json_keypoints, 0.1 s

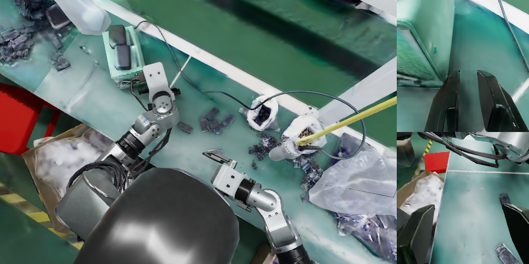R 154 36 101, -7 94 -34, 100 7 0, 62. L 307 282 28, 54 65 -54, 75 -66 -3, 17. Camera 110 13 728, 18 11 -98, 54 -84 0
{"right": {"points": [162.1, -77.2, 141.3, 113.5, 32.6, 101.0, 194.9, 38.4, 101.1]}, "left": {"points": [242.0, 204.2, 92.2, 321.0, 269.8, 27.4, 293.4, 293.8, 28.4]}}

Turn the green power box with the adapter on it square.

{"right": {"points": [162.2, -77.2, 141.2, 113.2, 32.6, 101.0, 195.2, 38.4, 101.0]}, "left": {"points": [245.4, 201.7, 96.3, 325.9, 268.1, 34.3, 298.7, 291.7, 34.9]}}
